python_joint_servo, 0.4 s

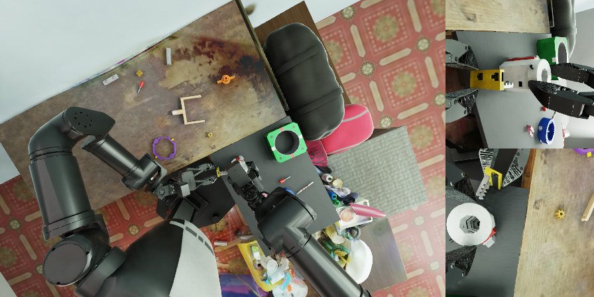R joints 65 -159 -61 -114 -112 46 -11, 341 15 81, 7 25 -97, 97 -23 1, 63. L joints 112 118 38 -135 46 -17 55, 258 71 17, 69 -53 -50, -61 -79 0, 28. Camera 416 173 819, -8 -7 -99, 66 -75 0
right.servo_j([1.135, -2.774, -1.060, -1.995, -1.954, 0.803, -0.199])
right.gripper.move(0.063)
left.servo_j([1.959, 2.060, 0.661, -2.354, 0.795, -0.291, 0.958])
left.gripper.move(0.028)

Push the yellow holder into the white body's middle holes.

right.servo_j([1.154, -2.776, -1.056, -1.988, -2.030, 0.782, -0.286])
right.gripper.move(0.022)
left.gripper.move(0.000)
